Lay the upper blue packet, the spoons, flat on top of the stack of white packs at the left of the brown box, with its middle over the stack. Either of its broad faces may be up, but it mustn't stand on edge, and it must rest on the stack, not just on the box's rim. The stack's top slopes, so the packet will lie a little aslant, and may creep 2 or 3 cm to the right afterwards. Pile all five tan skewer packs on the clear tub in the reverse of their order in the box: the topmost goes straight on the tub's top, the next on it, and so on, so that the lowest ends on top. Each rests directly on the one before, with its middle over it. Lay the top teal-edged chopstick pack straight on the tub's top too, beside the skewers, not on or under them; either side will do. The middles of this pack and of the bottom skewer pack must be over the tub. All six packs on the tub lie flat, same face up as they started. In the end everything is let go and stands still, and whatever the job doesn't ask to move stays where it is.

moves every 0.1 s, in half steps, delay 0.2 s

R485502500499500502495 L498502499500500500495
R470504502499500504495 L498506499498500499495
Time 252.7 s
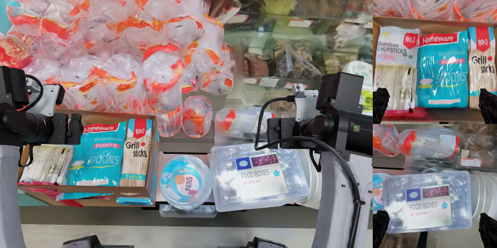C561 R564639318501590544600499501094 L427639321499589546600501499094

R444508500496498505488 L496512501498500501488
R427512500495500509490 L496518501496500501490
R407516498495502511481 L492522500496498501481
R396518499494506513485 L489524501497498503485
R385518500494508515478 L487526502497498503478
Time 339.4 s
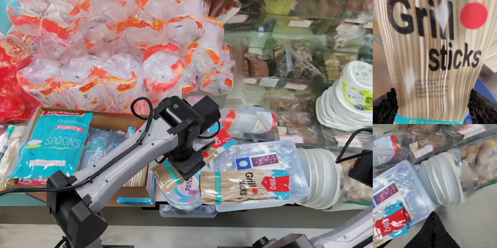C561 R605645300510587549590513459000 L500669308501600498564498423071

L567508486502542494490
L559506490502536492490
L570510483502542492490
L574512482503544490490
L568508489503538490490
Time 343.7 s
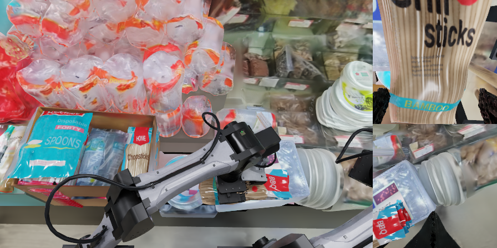C561 R605645300510587549590513459000 L527676298501600496514496401093

L439478530500444494500
L436478527500444494500
L431472528500444492500
L430468525501444490500
L426470524501444490500
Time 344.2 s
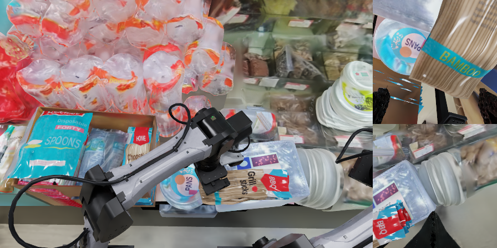C561 R605645300510587549590513459000 L513674303500600494545494411093

L422474519501444488493
L418476518502444486493
L417478513501446482486
L417478513502450480487
L443480510504462480492
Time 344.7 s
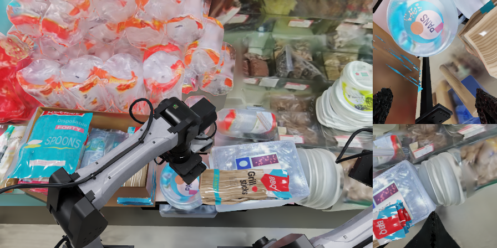C561 R605645300510587549590513459000 L496672306503599490572491431084

L445484509506464481488
L440486507504464478489
L446488505504468480494
L437484509506466481488
L438486507506466479493
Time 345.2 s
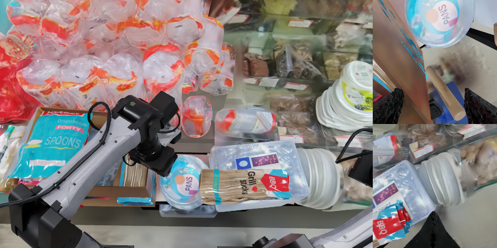C561 R605645300510587549590513459000 L481671307513599489587483453064

L447488503505472483494
L440486507505468483487
L436488506506468481493
L446490501505474483494
L437494502507472483487
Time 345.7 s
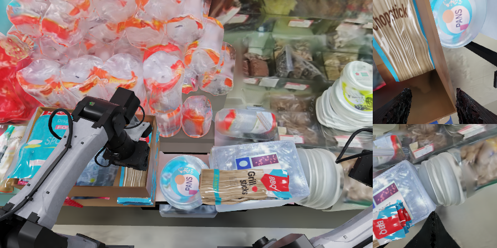C561 R605645300510587549590513459000 L468671308523597491594475475046

L437496500507474483493
L446498499506478485494
L460524501508484488493
L477548500510490488493
L489544501509494490500
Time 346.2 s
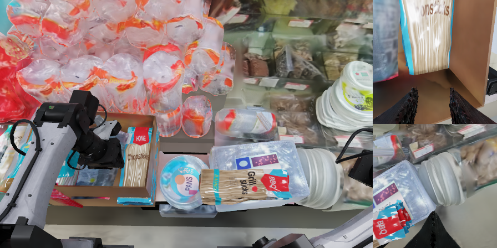C561 R605645300510587549590513459000 L454672309532595494595468498033

L494542513514496494500
L503540520518500495500
L504546516516502496500
L502528515516502496500
L503522520517502499500
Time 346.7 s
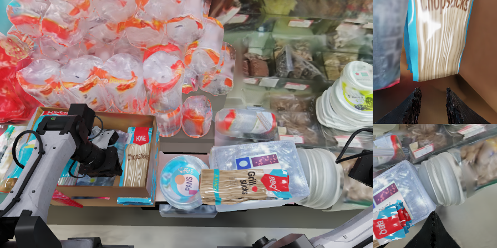C561 R605645300510587549590513459000 L452684306535593492594465502028

L504522516515500498500
L503524511513500498500
L501520511511500497500
L500516513511500497500
L503516511511500499500
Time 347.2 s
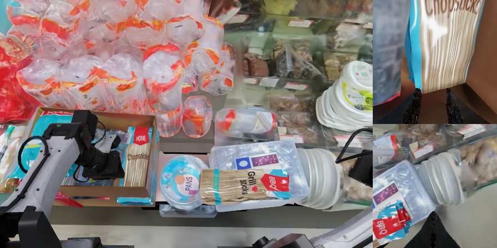C561 R605645300510587549590513459000 L452689307535593495594465501028

L504518509509500498500
L502518507509500498500
L502514509507500498500
L502510507507500498500
L502504507507500498500
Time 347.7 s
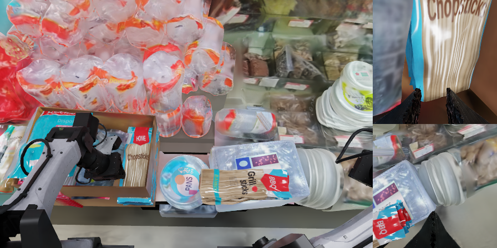C561 R605645300510587549590513459000 L452693307535593497594465501028

L503504505507500498500
L501502504
L501502502
L501500504
L501496504
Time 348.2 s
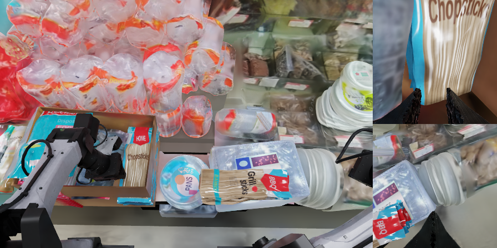C561 R605645300510587549590513459000 L452694308536593497593464500028

L501494504
L501494502
L500496500
hold
hold
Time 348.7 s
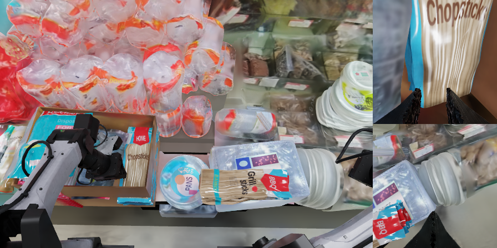C561 R605645300510587549590513459000 L453694308536593499593464500028

hold
hold
L500514500
L500528500
L502532501
L501530504
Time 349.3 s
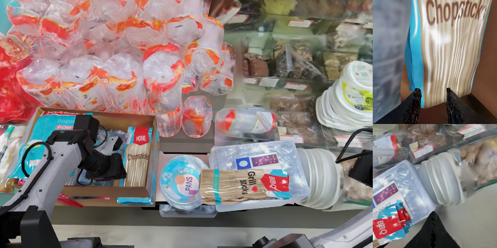C561 R605645300510587549590513459000 L453694308536593499593464499028

L500528508
L500528506
L501528504
L501524504
L499524504
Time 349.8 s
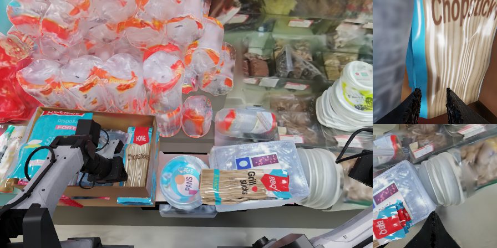C561 R605645300510587549590513459000 L453699308536593501593464499028

L499526502
L500526500
L500522500
L499516502
L499512502
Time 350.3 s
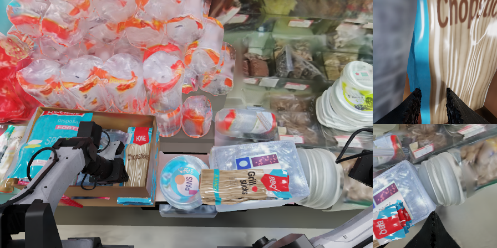C561 R605645300510587549590513459000 L453701308536593501593464498028

L498512499494498500500
L499512498494498500500
L499510498
L499508498
L498508499
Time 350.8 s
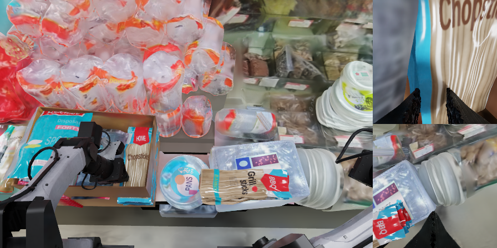C561 R605645300510587549590513459000 L453702308537593501593463499028

L492508500
L486508498
L482508499
L475508499
L469506499496500505500
L465506498498500508500
L461506499497500512500
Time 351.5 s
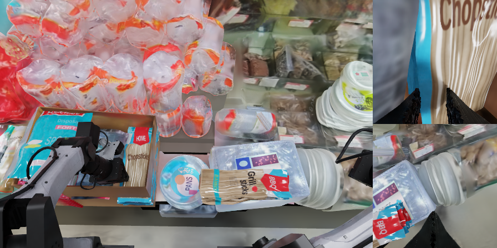C561 R605645300510587549590513459000 L453702308541591500591459499028

L457506498497500512500
L461506497496500513500
L459506496496500513500
L459506498496502515500
L459506496496500515500
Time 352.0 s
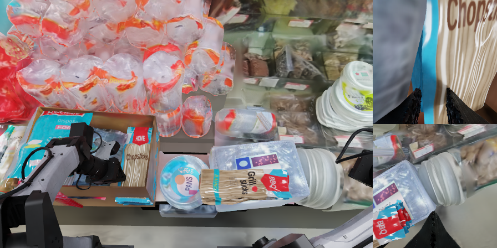C561 R605645300510587549590513459000 L451702309543590501590457499028

L463506498496500515500
L468506497496500515500
L470506497496500515500
L470506497496500515500
L470506497496500515500
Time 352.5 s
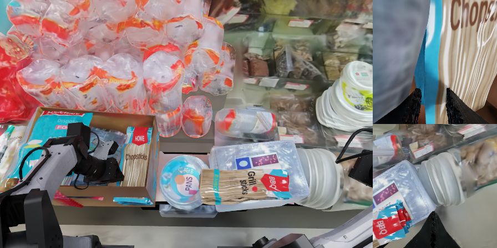C561 R605645300510587549590513459000 L449702309543590501590457498028

L472506496496500515500
L476506495496500513500
L478506496496498513500
L480506496497498512500
L483506495497498510500
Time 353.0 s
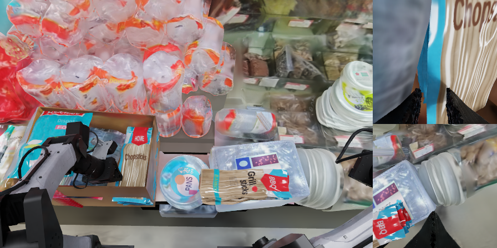C561 R605645300510587549590513459000 L448702309541591500591459498028

L485506496498498508500
L485506496498498508500
L487506496498498508500
L487506496498498508500
L487506496498498508500
L488498497498498508500
L493492496498498508500
L495486496498498508500
L499478496498498506500
L503480497
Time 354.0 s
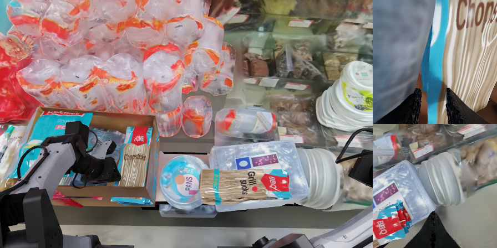C561 R605645300510587549590513459000 L447702309539592500592461498028

L504482499
L513484500501500504509
L518484501501500504509
L520484502503500505515
L520486504503498505511
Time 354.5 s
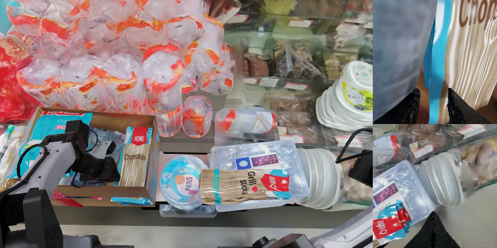C561 R605645300510587549590513459000 L446702308537593498593463498033

L522486504503500505515
L524488505503500505510
L525488507505500506515
L525488507505498504511
L527488508508498502515
